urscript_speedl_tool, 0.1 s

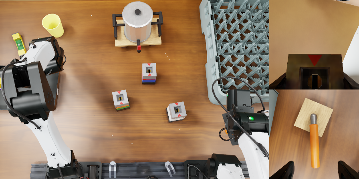R 353 796 110, 40 91 7, 20 -1 -98, 55. L -454 745 279, -96 11 -25, 26 16 -95, 52. Camera 898, -1 95 30, 100 1 0

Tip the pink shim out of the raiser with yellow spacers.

speedl(in_tool([0.000, 0.000, 0.000, 0.00, 0.00, 0.00]), a=5) # right
rq_move(104) # right
speedl(in_tool([0.000, 0.000, 0.000, 0.00, 0.00, 0.00]), a=5) # left
rq_move(140) # left
